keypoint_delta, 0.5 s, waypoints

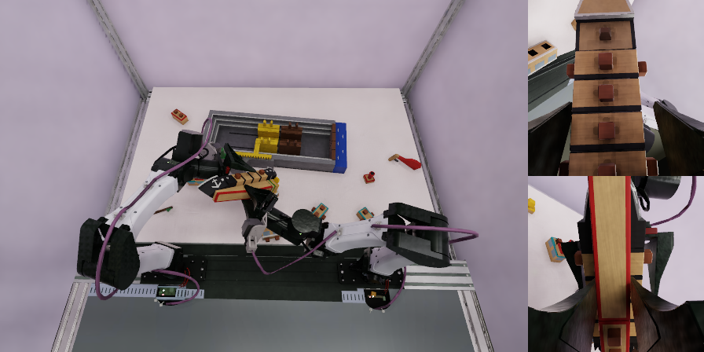R -65 717 337, -86 -13 50, 38 -80 45, 31. L -65 740 389, 86 49 15, 38 -82 43, 85. Camera 935, -1 88 48, 100 2 0

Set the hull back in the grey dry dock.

R500500500512475514488525486 L501505504496510503497500505
